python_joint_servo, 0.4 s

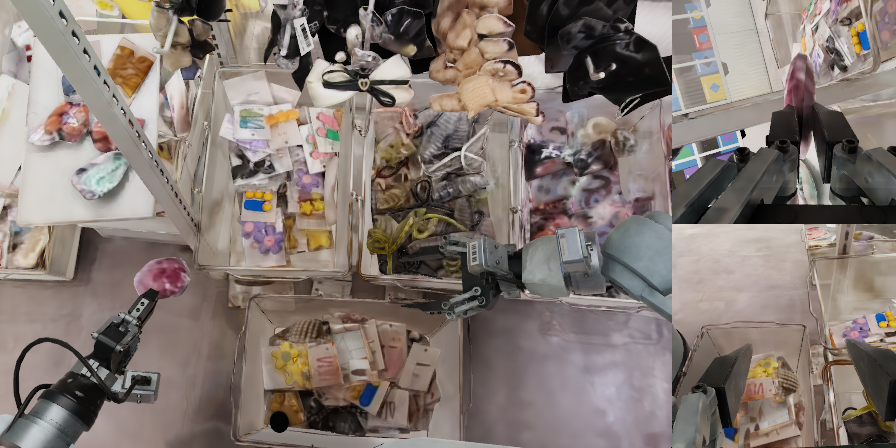R joints -17 26 -44 109 43 -2 -45, 319 -11 269, -7 88 -46, 100 8 0, 64. L joints 91 17 34 -127 15 30 -68, 273 321 275, 89 -31 -33, -27 23 -93, 10. Camera 103 64 1082, 34 3 -94, 10 -100 0
right.servo_j([-0.302, 0.461, -0.768, 1.910, 0.745, -0.037, -0.790])
right.gripper.move(0.064)
left.servo_j([1.588, 0.291, 0.592, -2.213, 0.263, 0.521, -1.183])
left.gripper.move(0.010)

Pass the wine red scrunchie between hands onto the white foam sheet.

right.servo_j([-0.303, 0.460, -0.766, 1.911, 0.750, -0.030, -0.790])
left.servo_j([1.507, 0.351, 0.618, -2.141, -0.050, 0.308, -1.259])
left.gripper.move(0.000)
